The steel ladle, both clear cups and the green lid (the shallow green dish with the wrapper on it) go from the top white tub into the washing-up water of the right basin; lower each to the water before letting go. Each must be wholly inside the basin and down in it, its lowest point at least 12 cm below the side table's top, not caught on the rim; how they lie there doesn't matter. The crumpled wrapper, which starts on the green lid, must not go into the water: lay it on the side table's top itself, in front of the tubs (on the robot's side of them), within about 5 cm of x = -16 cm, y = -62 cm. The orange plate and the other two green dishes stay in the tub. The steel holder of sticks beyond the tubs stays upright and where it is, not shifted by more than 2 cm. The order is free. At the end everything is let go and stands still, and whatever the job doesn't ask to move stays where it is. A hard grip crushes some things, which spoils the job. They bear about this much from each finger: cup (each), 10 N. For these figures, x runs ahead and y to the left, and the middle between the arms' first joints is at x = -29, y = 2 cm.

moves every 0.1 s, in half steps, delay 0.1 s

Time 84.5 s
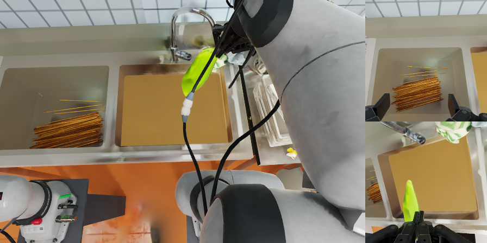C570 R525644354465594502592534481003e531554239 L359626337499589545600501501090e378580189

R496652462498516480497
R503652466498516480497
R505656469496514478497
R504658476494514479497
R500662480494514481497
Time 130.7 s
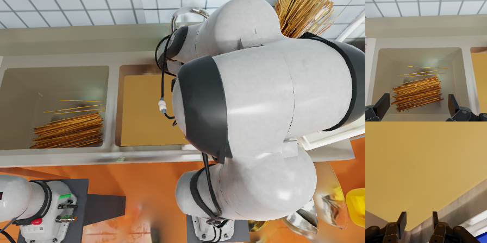C570 R496704342472592474570501429045e524556279 L359626337499589545600501501090e378580189

hold
hold
R500498504
R500498504
R500498504
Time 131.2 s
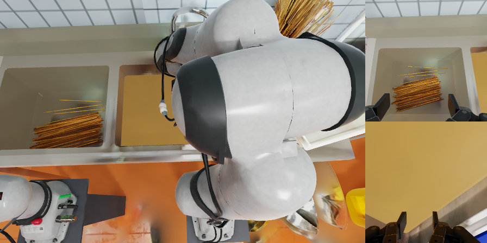C570 R496704342473593474570500429045e524556279 L359626337499589545600501501090e378580189

R500498504
R500498504
R500498504
R500498504
hold
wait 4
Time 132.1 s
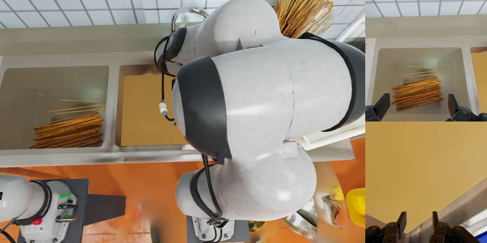C570 R496704342473593474570500429045e524556279 L359626337499589545600501501090e378580189

hold
hold
hold
hold
hold
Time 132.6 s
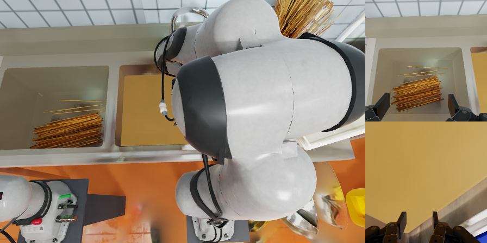C570 R496704342473593474570500429045e524556279 L359626337499589545600501501090e378580189

hold
hold
hold
hold
hold
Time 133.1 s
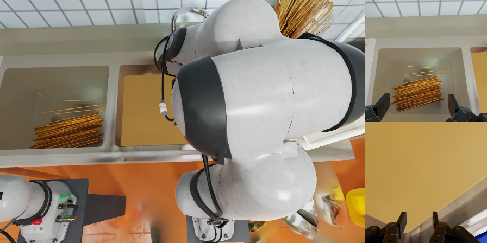C570 R496704342473593474570500429045e524556279 L359626337499589545600501501090e378580189

done
